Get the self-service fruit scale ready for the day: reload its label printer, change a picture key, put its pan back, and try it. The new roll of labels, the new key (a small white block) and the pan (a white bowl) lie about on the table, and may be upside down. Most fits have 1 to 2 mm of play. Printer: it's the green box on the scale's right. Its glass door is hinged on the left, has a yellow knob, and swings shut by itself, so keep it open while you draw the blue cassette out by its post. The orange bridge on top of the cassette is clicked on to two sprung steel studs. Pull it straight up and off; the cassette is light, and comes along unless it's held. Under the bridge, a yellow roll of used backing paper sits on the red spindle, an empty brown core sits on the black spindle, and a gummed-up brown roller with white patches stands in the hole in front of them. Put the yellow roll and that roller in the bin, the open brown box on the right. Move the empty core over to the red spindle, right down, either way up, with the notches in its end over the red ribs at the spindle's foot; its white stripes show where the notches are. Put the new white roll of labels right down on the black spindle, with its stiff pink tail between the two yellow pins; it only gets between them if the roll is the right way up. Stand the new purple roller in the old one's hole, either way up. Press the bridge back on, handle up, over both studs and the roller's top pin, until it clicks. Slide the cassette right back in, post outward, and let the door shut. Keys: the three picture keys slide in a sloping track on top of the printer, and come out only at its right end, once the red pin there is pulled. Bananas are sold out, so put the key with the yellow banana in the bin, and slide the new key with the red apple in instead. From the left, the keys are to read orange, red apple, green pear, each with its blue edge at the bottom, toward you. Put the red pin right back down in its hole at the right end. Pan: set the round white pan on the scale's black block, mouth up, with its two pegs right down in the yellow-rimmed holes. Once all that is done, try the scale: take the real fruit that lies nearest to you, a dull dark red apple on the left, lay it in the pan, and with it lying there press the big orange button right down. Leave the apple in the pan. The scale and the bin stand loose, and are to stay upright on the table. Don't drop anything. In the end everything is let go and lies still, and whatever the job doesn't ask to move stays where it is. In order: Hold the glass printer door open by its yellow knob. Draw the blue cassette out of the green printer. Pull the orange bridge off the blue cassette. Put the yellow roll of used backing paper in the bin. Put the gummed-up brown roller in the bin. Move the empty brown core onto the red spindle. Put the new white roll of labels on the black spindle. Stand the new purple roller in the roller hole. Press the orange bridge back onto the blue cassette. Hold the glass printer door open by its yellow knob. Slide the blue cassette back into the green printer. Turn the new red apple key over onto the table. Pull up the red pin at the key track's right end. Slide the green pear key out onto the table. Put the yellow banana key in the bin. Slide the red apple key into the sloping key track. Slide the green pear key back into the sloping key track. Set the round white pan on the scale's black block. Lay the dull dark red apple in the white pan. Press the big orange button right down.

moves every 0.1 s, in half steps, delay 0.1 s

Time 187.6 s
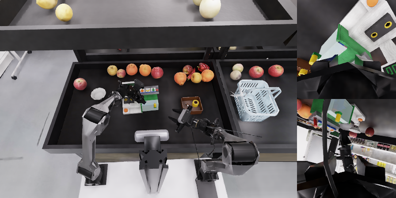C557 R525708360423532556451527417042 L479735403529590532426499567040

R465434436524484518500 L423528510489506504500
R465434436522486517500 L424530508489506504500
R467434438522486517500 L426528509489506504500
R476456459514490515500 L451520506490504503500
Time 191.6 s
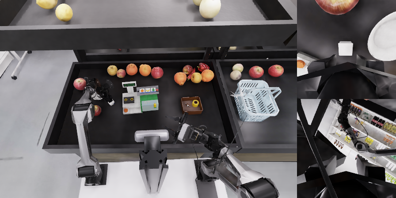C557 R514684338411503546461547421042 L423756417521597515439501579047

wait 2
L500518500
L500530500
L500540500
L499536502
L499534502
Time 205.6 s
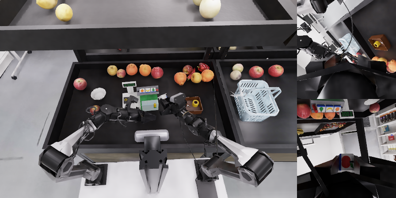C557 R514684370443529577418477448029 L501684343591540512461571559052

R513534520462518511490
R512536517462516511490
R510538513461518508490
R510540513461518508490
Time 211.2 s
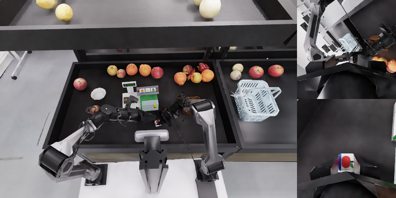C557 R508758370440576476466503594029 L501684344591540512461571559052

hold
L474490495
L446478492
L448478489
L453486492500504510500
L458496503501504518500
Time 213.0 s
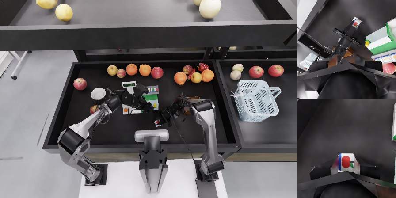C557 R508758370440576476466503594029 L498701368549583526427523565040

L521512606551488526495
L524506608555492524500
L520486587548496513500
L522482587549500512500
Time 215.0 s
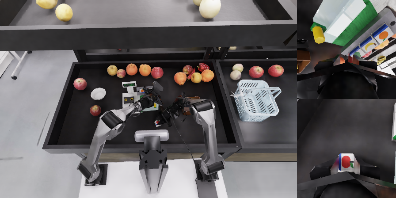C557 R508758370440576476466503594030 L506732411520569570427463558029

L531432528528518496500
L530430527525518496500
L529426522525518496500
L527422518522516497500
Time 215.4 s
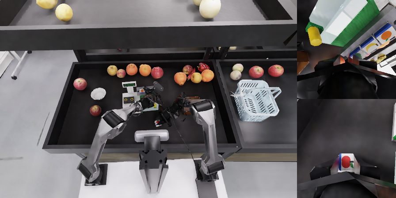C557 R508758370440576476466503594030 L507734413521568571428462558029

L526420515522516497500
L525422514522516497500
L525422514522516497500
L525422514521514496500
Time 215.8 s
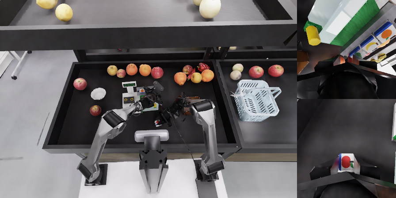C557 R508758370440576476466503594030 L507733414522567571429461558029

L522428511520514497500
L514444508516510499500
L506468505512508501500
L503488502506504502500
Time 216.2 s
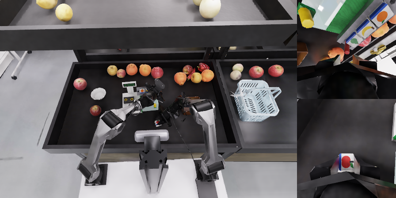C557 R508758370440576476466503594030 L510724415527560575431458559029

hold
L498504499
L498506499
L498506499
L498504499
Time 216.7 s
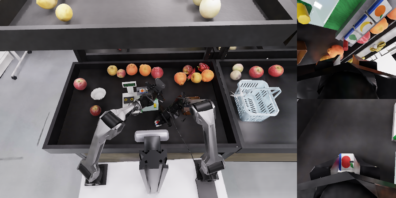C557 R508758370440576476466503594030 L510723416528559576432457559029

L498504499
L498504499
L498504499
L498504499
L498504499
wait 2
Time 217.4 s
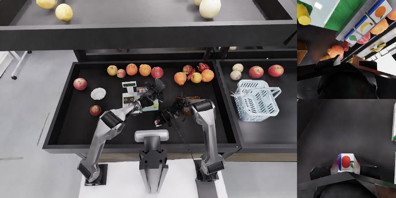C557 R508758370440576476466503594030 L510724415528560575432457559029

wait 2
R500510500 L500512507
R500520500 L499522512
R499524502 L498526516
R499522502 L499520514
R501522506502500497490 L502512514
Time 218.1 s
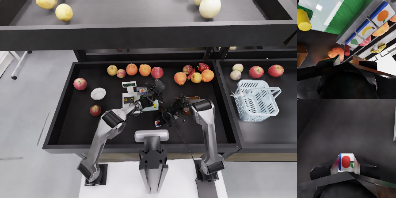C557 R508760369439575475465503594030 L510728416527560575432457559029

R501520506 L502508514
R500522507 L501508516
R500522507 L502512514
R500522507 L502512514
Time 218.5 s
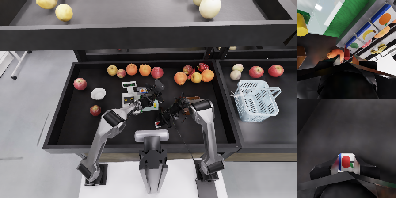C557 R508762369440576475465503593030 L509730418527560575432457559029

R498518506 L502510514
R498514509 L502504511
R498510509 L501498508
R497508508 L502496507
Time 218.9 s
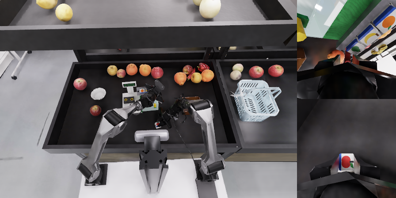C557 R508764369440576475465503593030 L510732419527560575432457559029

R498506509 L501496506
R498506509 L501496506
R498504506 L501496506
R498502503 L499498504
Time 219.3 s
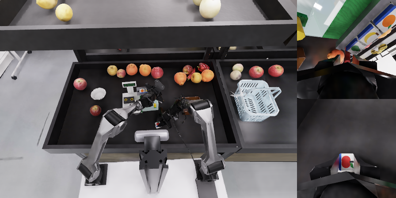C557 R508764370440576475465503594030 L510731419528560575432457559029

hold
hold
hold
L501500498500498500472
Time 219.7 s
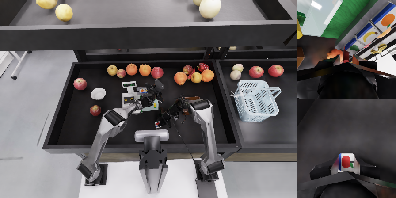C557 R508764370440577476465502594030 L510731420528559576432457559029

L500500500500498500472
L500500500500498500487
L501500498500500500488
L500500500500500500488
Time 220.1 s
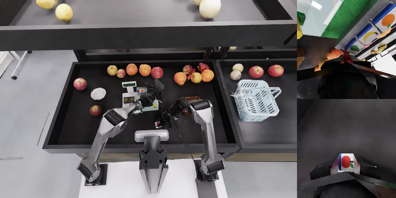C557 R508764370440577476465502594030 L510731420528559576432457559013

L500500500500500500488
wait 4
R500502500502500501515
R500500500502500501515
R500500500500500500512
hold
R501500496
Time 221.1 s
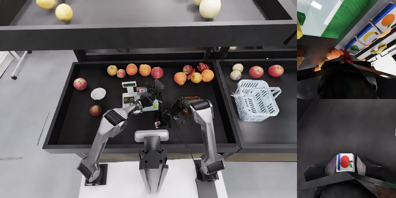C557 R508764371440577477465501594043 L510731420528559576431457559013

hold
R502470497 L502488491
R502440497 L502474484
R502438497 L500472483
R499438502512488501500 L502456474
R498442509523478502500 L502444467
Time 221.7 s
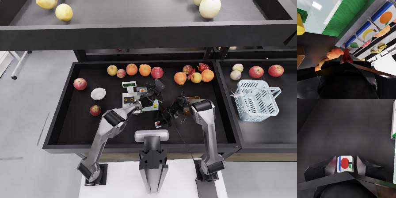C557 R508757371440577477465501594043 L510728418527560576432457559013

R498448516532472504500 L483446452495494496490
R496452519536468505500 L464452441492488494490
R497464518529476504500 L464470451492488494490
R497468518528478503500 L452488454492484491490
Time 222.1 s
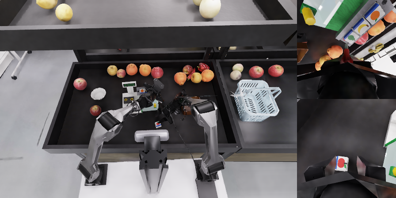C557 R508752373442579480452487587043 L506719410525561575428459556013

R496470519528478503500 L442502451488482489490
R496468522530476503500 L431510446487480488490
R497472520524484501500 L448508463492486494490
R498472523524484501500 L446508465492484494490
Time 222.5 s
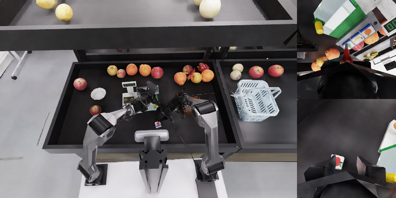C557 R507749374443580482443477579043 L498719402522563574420468551013

R496472525527482500500 L437512460490482493490
R497470528532478501500 L424516451489478492490
R496474525526484502500 L441516466491484496490
R497474528526484502500 L440516467491484496490
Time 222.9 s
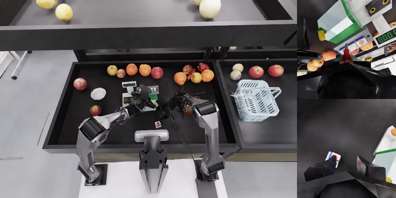C557 R507747376444582484436470571043 L489718395519565573414476544013

R497472530529484502500 L432518461489482494490
R496468532534480501500 L420522450486478492490
R497472528529486502500 L440524463490484497490
R497472530529484502500 L440524463487484498490
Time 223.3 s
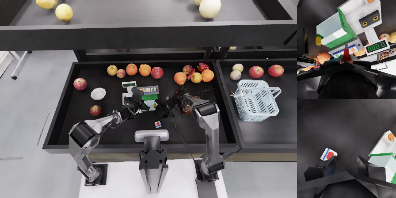C557 R507744377445583487430463561043 L480717388516567572408483536013

R498472533530484500500 L435528456485480496490
R497470538534480501500 L422530447484478495490
R496472532530486500500 L440532463487482498490
R498472533530486500500 L437532460485480496490
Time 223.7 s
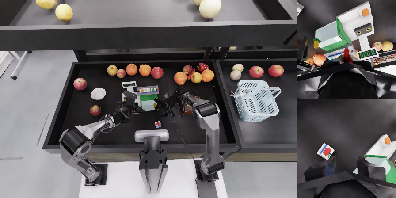C557 R507743378446583489425458551043 L472717382514569571405489530013

R496470535531484498500 L432534454484480495490
R496468539536480499500 L419536444480476493490
R496472535530486500500 L438536459484482498490
R498470536530486500500 L440536457483484500490
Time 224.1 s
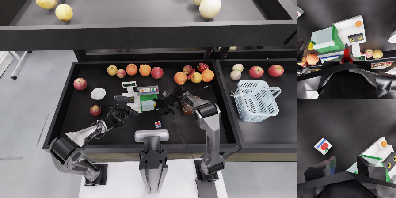C557 R506741380447585492420453537043 L461717375510572569402497517013

R497470538533484500500 L436538452481482498490
R496466542536482499500 L425540444478480496490
R496470539532486501500 L442540457481484498490
R496466542536482499500 L468538473485492504490
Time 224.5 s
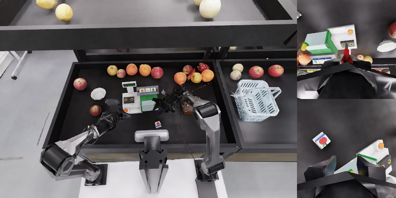C557 R506739382448585495416451524043 L451717368507575566400503507013

R495462546541476498500 L490538487489498504490
R494458551548470496500 L495536494489502504490
R493456552551468496500 L496536492489502504490
R493456552551468496500 L498534493491502506490
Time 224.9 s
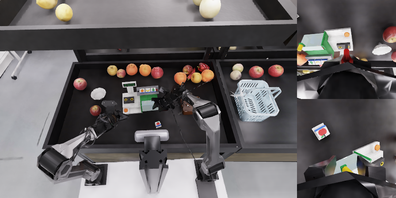C557 R506737385450587498413450502043 L450717367506576565400503506013

R495458554551468496500 L501532496492502504490
R494456555551468496500 L501522498493502502490
R494456558554468495500 L503512500
R494456558552466494500 L502504501
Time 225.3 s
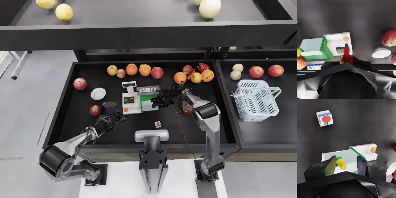C557 R505734388452588504415454476043 L450721366505578562400501507013

R494456558552466494500
R493454560552468494500
R493458560552468494500
R493460560552468491500
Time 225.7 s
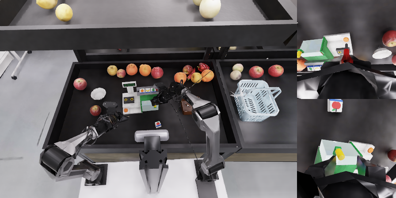C557 R504732392453588510421464450043 L450721366505578562400501507013

R493460560552468491500
R492462561550468490500
R493464562550468490500
R493468562551468488500
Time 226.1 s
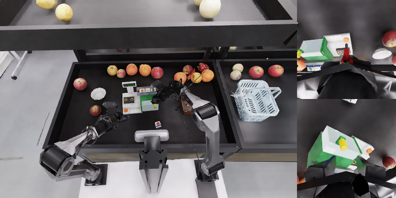C557 R503729396455588516433478429043 L450721366505578562400501507013

R493468562551468488500
R492468564551468488500
R492466564550468487500
R492466564550468487500
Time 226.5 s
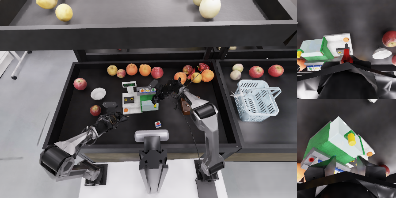C557 R503729400457588520447494415043 L450721366505578562400501507013

R492466564550468487500
R491468566550468487500
R491466566550468487500
R491466566550468487500
